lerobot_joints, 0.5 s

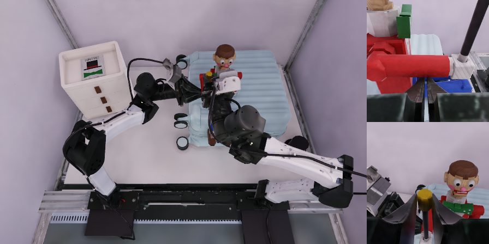R joints 69 65 68 23 56 -23, 245 -76 489, 95 18 26, 18 -98 1, 18. L joints -33 97 67 46 55 -15, 306 -65 341, 1 -99 16, -100 -1 1, 0. Camera -198 -24 971, 52 4 -85, 1 -100 -4
{"right_j1.pos": 68.7, "right_j2.pos": 65.1, "right_j3.pos": 68.3, "right_j4.pos": 23.2, "right_j5.pos": 55.5, "right_j6.pos": -23.3, "right_grip.pos": 21, "left_j1.pos": -32.8, "left_j2.pos": 97.2, "left_j3.pos": 67.0, "left_j4.pos": 46.1, "left_j5.pos": 55.1, "left_j6.pos": -14.5, "left_grip.pos": 0}

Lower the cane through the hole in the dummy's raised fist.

{"right_j1.pos": 68.2, "right_j2.pos": 64.4, "right_j3.pos": 64.1, "right_j4.pos": 26.6, "right_j5.pos": 55.0, "right_j6.pos": -23.0, "right_grip.pos": 19, "left_j1.pos": -32.9, "left_j2.pos": 97.2, "left_j3.pos": 67.0, "left_j4.pos": 46.2, "left_j5.pos": 55.1, "left_j6.pos": -14.5, "left_grip.pos": 0}
